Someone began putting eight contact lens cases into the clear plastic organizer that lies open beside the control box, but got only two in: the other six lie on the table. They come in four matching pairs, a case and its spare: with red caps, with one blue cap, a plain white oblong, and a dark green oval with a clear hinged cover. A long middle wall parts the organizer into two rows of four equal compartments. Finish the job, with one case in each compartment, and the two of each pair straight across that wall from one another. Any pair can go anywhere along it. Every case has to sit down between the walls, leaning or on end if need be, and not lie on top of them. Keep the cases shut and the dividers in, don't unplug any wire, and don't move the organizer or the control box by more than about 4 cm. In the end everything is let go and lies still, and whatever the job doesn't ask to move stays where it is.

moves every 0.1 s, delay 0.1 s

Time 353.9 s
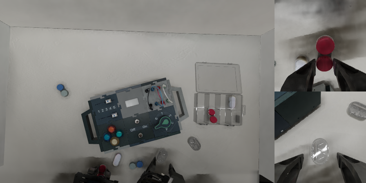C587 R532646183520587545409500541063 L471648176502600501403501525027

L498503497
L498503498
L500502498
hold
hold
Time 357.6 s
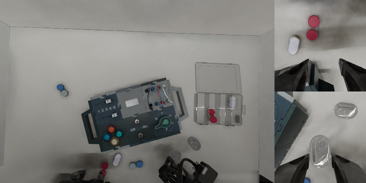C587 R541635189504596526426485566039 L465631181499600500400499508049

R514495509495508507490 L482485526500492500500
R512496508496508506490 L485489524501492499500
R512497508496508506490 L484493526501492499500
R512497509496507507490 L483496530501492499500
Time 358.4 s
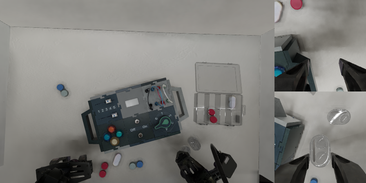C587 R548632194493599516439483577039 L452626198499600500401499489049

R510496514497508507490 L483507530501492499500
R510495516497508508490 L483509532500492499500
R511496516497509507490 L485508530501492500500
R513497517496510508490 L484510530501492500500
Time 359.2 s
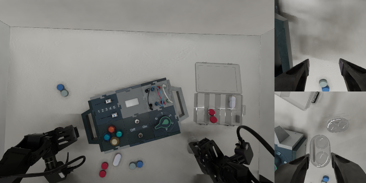C587 R556630202479597507457484589039 L439633217499600500405499470049

R517498523495512510490 L487511530501492499500
R518498525495513510490 L487512531501492500500
R517499526495513511490 L487513534501491500500
R516499524496511510490 L488511531501491500500
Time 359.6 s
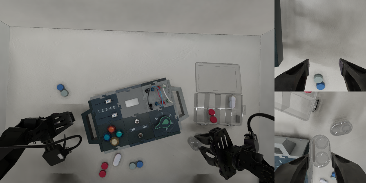C587 R561630209468595503470487595039 L434638227499600499408499461049

R516500526496512510490 L488511533501491500500
R515500528495512511490 L489511535502491500500
R514500526496511510490 L490509531502492500500
R513500525496510509490 L492506527501493500500
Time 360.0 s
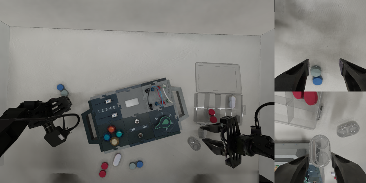C587 R566630217457590501484492598039 L430643238499600499412499452049

R510500523497509508490 L494504525501493500500
R509500521498508507490 L494503523501494500500
R509500519498508505490 L496501520502495500500
R507499515499506504490 L497499516502496500500
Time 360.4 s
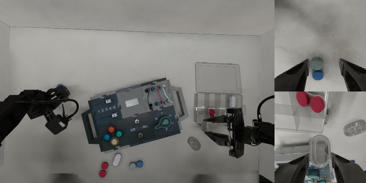C587 R568631223448586500494496600039 L427646245499600499416499446049

R506499513499505503490 L499498513502497500500
R505499512500505503490 L499497513502497500500
R505498513500505503490 L499497513501497500500
R505499512500505503490 L499496513501497500500
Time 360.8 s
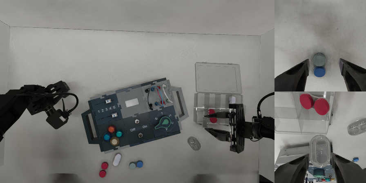C587 R569632226445584500498499600039 L426647248499600499417499444049

R505498512500505502490 L500496513502497500500
R504498511500505502490 L500496512502497500500
R504498509500504501490 L499495509
R504498506 L500494507
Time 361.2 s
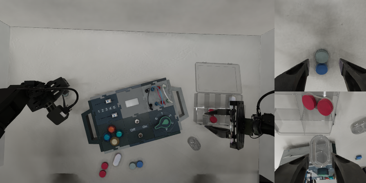C587 R569632228443582500501500600039 L426648251499600499419499442049

R504497505 L500495505
R504497505 L500494505
R504498505 L500495504
R504498504 L500494505
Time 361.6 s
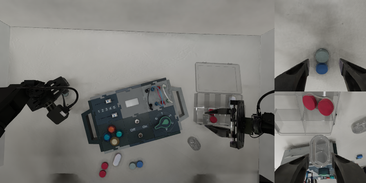C587 R569632228442582501502501600039 L426648251499600499419499441049

R503498503 L500495504
R501499502 L500496503
L500496503
L500496502
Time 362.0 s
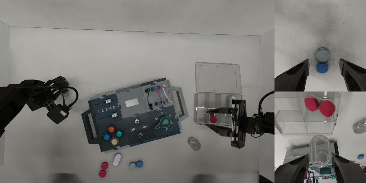C587 R570632229442582502503500600039 L426648252499600499419499441049

L500496502
L500497501
L500498501
hold
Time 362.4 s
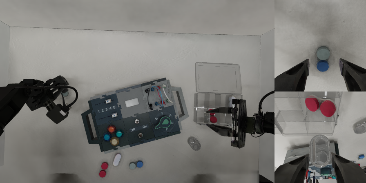C587 R570632229443582502503500600039 L426647252499600500419500441049

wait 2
R501507500
R502515500
R502523499
R501526498
R501526497
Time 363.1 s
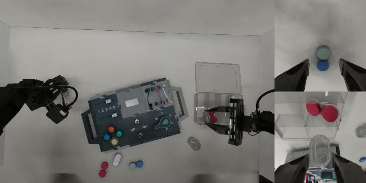C587 R570636230443582503504499600039 L426647252499600500419500441049

R501525497
R500518496
R500510496
R500504496
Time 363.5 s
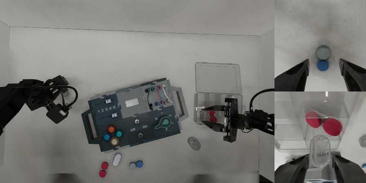C587 R571643230443582503504499600039 L426647252499600500419500441049

R499503496
R500503496500499500514
R499503496500499500509
R499502496499499500506
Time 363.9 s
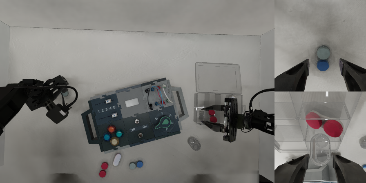C587 R571643230443582503504499600045 L426647252499600500419500441049

R499502497
R499501498
hold
R499493499
R499487499
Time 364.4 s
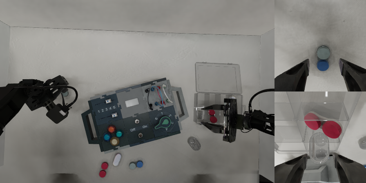C587 R571644230443582502503499600048 L426647252499600500419500441049

R497472493
R496461488501498499500
R490465479502497499500
R484475472502496499500
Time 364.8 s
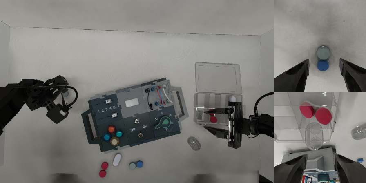C587 R570635226443582501502500600048 L426647252499600500419500441049

R479482467501496499500
R485489478500497499500
R483493478500497499500
R480496473500497499500
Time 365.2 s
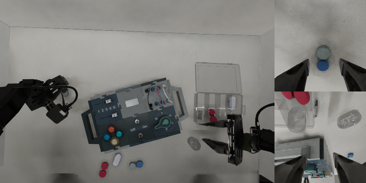C587 R565629216443582499498499600048 L426647252499600500419500441049

R475496468501497498500
R482497478
R481500479500498499500
R478502474500497499500
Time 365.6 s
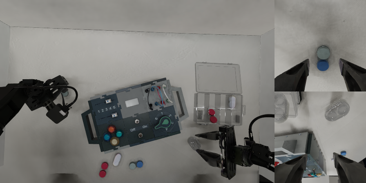C587 R558628207445584498495499600048 L426647252499600500419500441049

R472503469500496499500
R480502478
R480504479500498500500
R477506477500498499500
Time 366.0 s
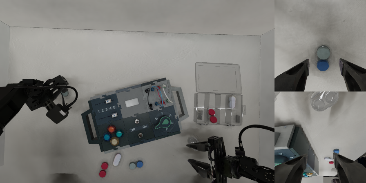C587 R551629198446584496491498600048 L426647252499600500419500441049

R470507471499497499500
R478505479
R479507480499498499500
R476509479500498499500
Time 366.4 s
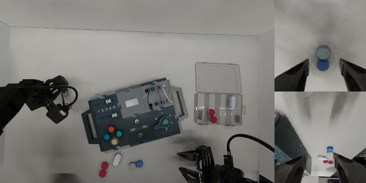C587 R543630190447584495488499599048 L426647252499600500419500441049

R473510478500497499500
R471511478499497499500
R469513478499498498500
R475512482
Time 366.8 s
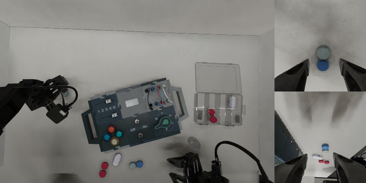C587 R534633183447585494485497599048 L426647252499600500419500441049

R474514483498498498500
R471516486498498498500
R474514488499497499500
R472513494500497499500
